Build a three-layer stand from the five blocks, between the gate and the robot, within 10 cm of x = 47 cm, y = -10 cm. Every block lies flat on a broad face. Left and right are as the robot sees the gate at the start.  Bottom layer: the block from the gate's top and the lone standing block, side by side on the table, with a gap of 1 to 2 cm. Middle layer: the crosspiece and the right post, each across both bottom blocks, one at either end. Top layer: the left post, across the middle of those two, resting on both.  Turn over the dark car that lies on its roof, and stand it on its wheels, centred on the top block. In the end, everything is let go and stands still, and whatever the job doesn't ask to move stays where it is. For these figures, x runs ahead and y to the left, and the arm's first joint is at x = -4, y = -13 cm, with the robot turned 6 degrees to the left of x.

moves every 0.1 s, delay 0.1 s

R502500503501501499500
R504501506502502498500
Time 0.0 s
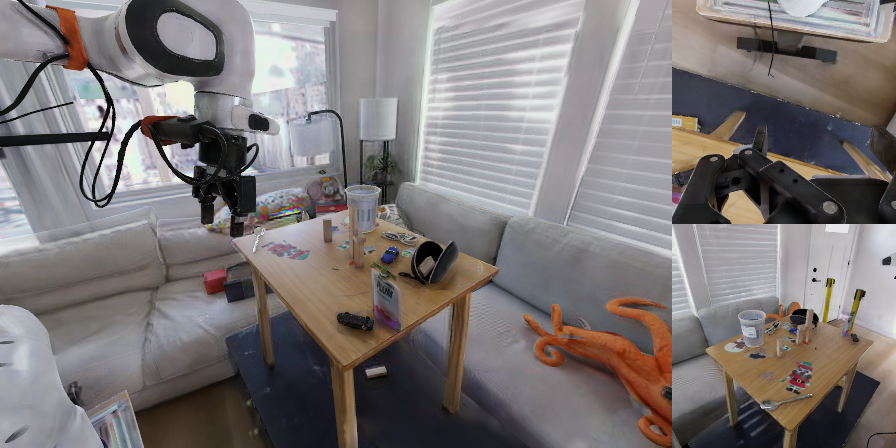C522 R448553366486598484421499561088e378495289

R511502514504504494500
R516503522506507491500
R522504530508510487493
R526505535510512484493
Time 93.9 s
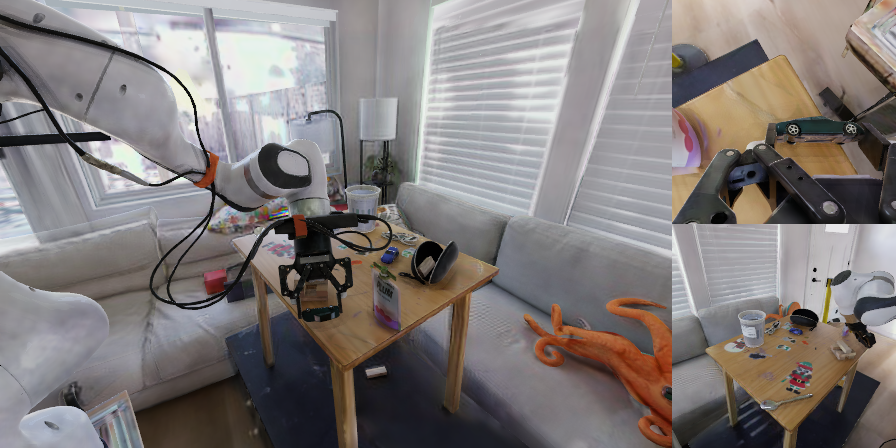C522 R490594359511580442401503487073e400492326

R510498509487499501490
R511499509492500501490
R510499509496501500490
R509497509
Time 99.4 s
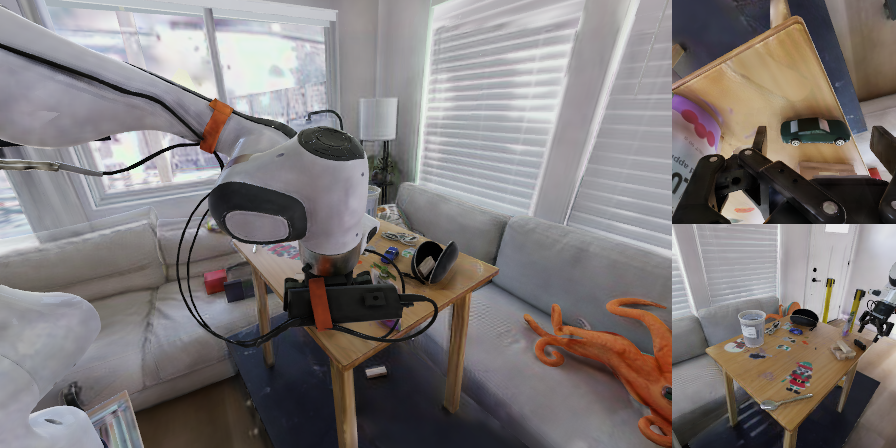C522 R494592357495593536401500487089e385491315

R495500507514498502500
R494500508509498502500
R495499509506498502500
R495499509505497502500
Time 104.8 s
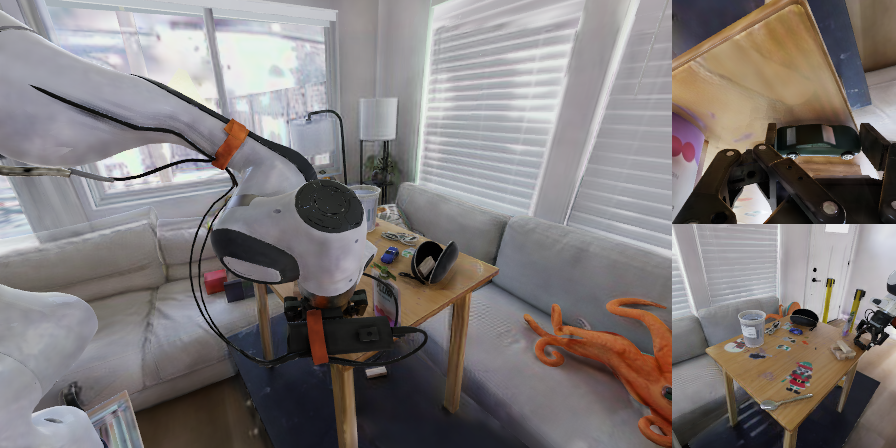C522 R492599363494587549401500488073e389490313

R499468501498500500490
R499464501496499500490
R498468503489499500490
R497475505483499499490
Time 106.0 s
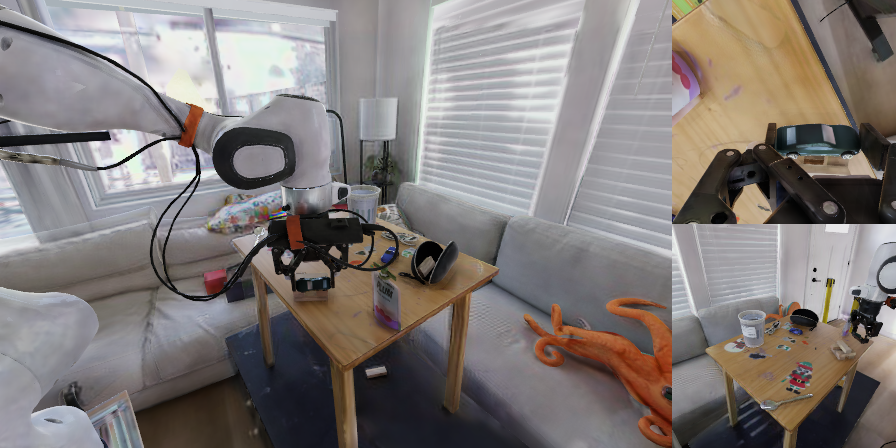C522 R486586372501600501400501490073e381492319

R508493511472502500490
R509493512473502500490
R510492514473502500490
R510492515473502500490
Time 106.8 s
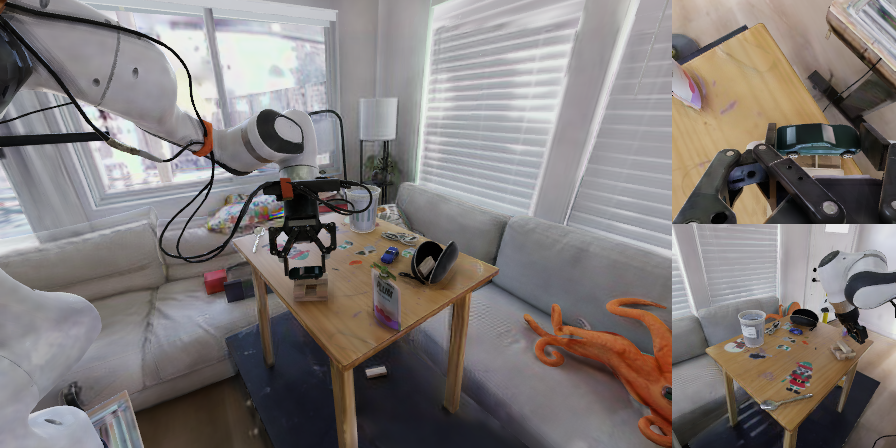C522 R482582377507583444400503492073e406492326

R511498524475504501490
R510501525475504501490
R510502523477504501490
R510503521479504500490
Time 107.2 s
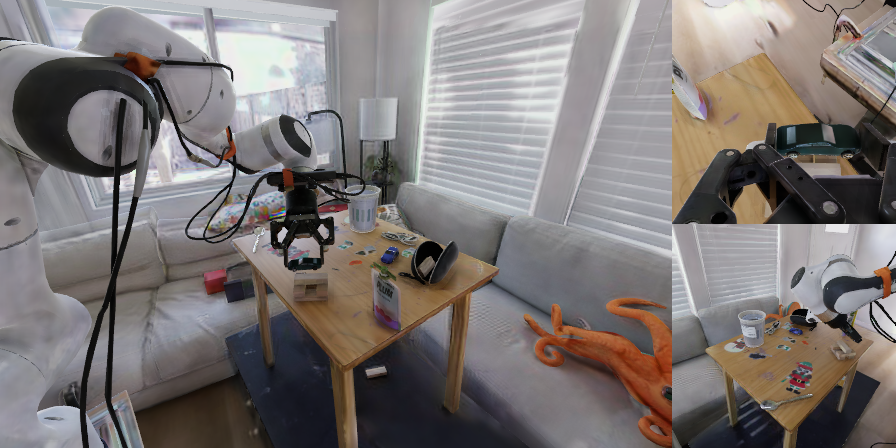C522 R481579382507565424400503493073e429500332

R510502517484504500490
R510501513488504500490
R511500508493503500490
R511499505496503500490
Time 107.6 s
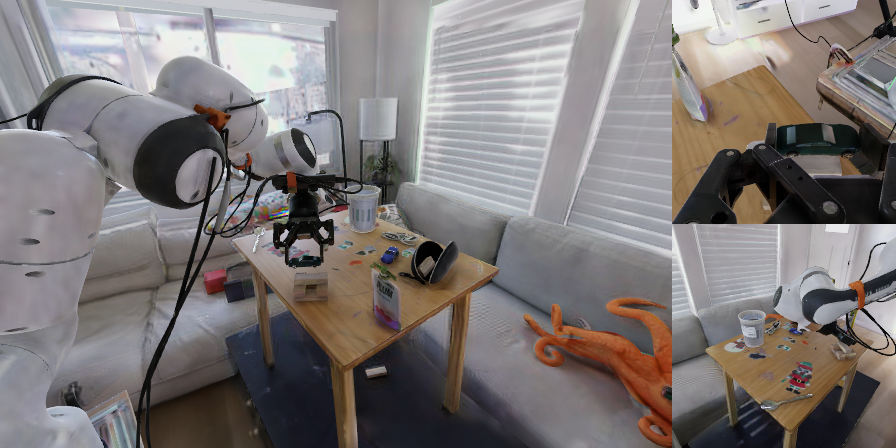C522 R481580386506552415400502494073e439509342

R511498502497502500490
R510498501
R510503501
R508508502
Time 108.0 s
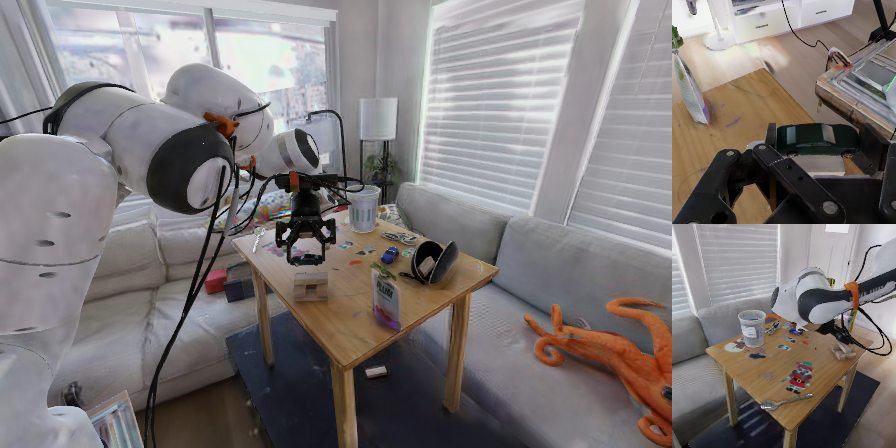C522 R482579386505551414400502495073e441511344

R505513501
R503514501
R503514501
R503513501
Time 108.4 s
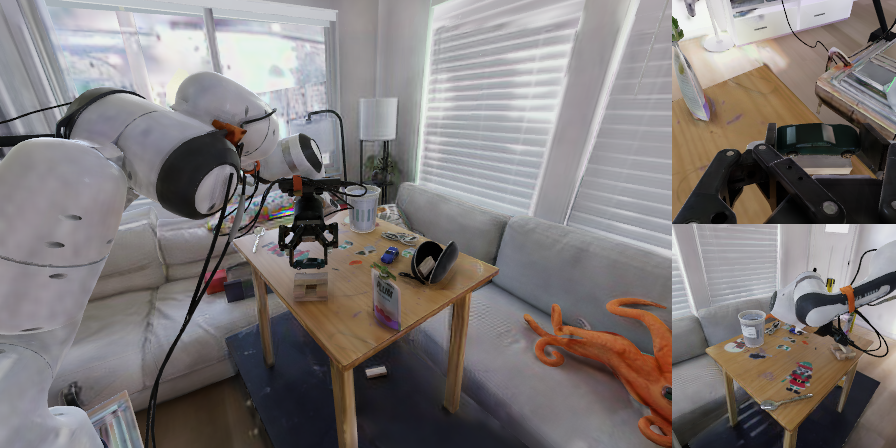C522 R483582386504549413400501496073e442513345

R503512501
R503512501
R504513501
R504512501
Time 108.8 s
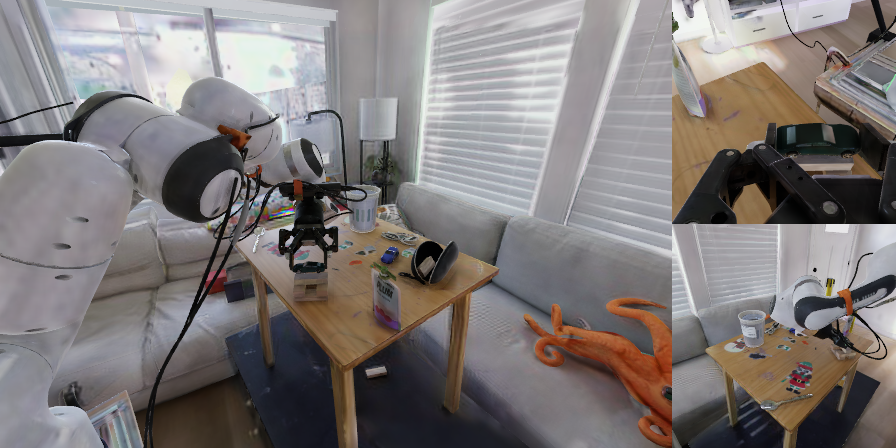C522 R483584386503548413400501497073e443514346

R504510501
R504508501
R504507501
R504506501
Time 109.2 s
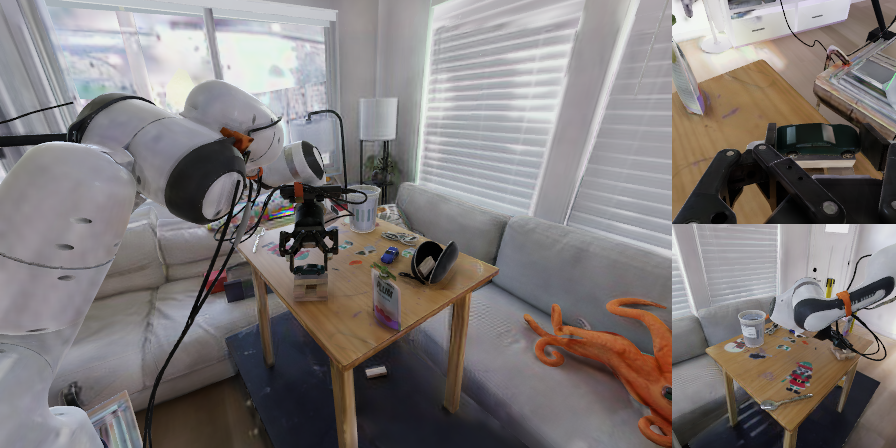C522 R483586387503548413400501497073e443515346

R503505500
R501504499
R500502498
hold
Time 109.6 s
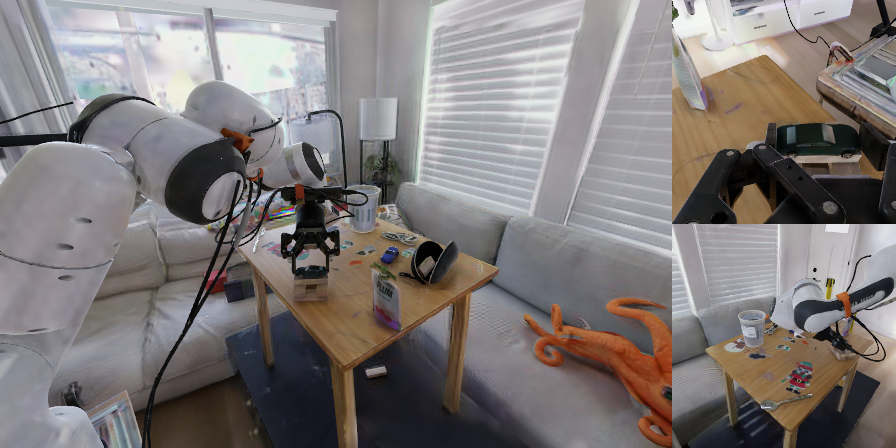C522 R484587387504549413400502496073e444515346

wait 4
R500500498
R500501498
R500501498
R500501498
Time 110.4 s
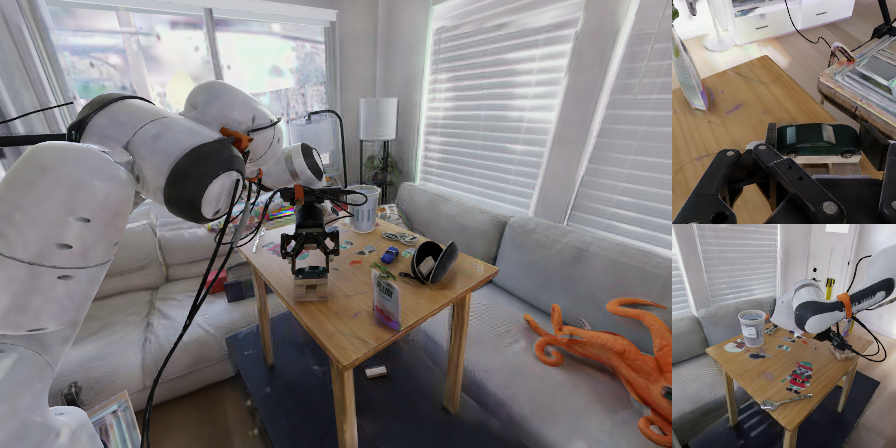C522 R484587387505549413400502496073e443514346

R500501498
hold
hold
hold
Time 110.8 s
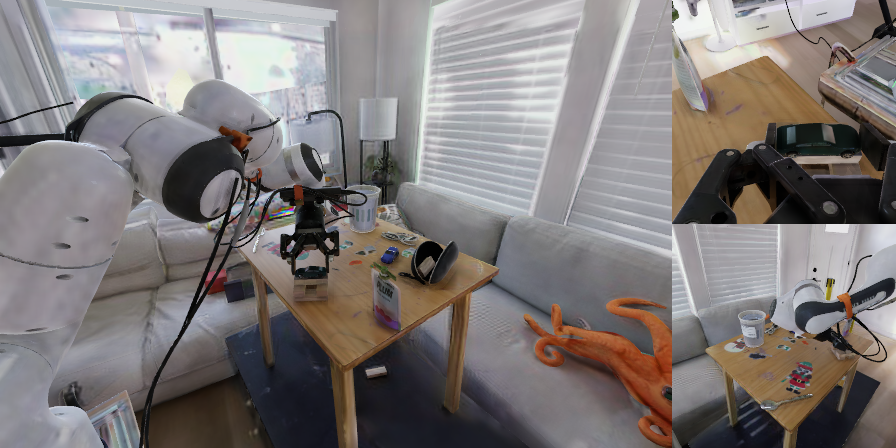C522 R484587386505549413400502495073e443514346

R500501499501501500516
R500500500501501500516
R500501500501501500516
R499499500500501500509
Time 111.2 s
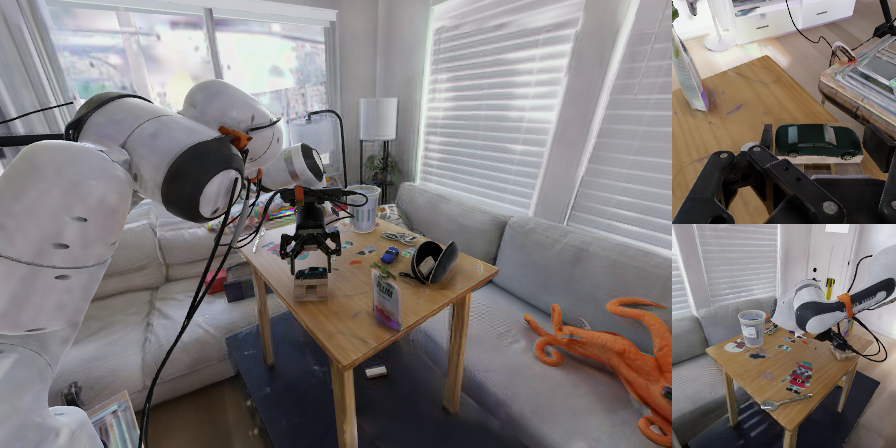C522 R484588386505549413400502496084e443514346

R498494501
R497490502
R497480503501500500500
R497470504
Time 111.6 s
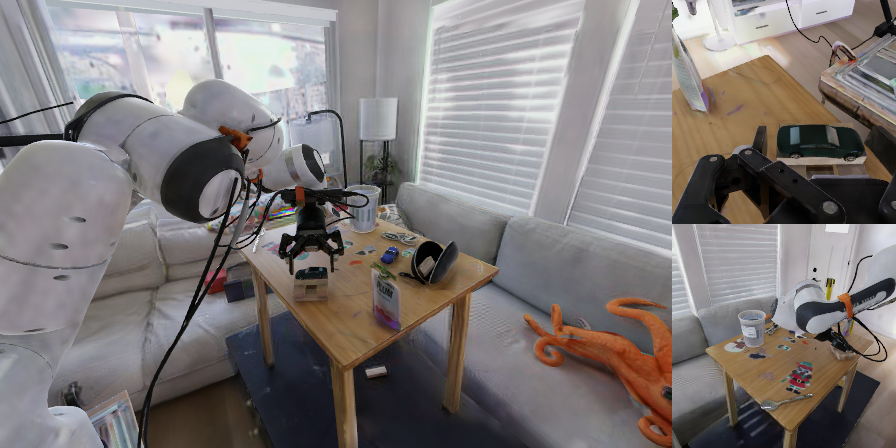C522 R484588386505549413400503496089e443514345

R496458509507500501500
R495448514511500503500
R495451514512500503500
R497458512511500503500
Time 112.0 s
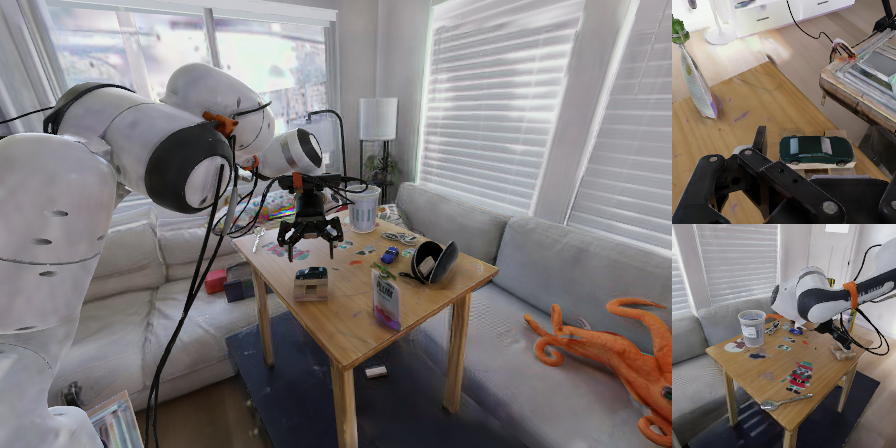C522 R484579388505555417400505496089e440510344

R498474507507500503500
R499488505504500504500
R499497504502499504500
R499500504501499504500
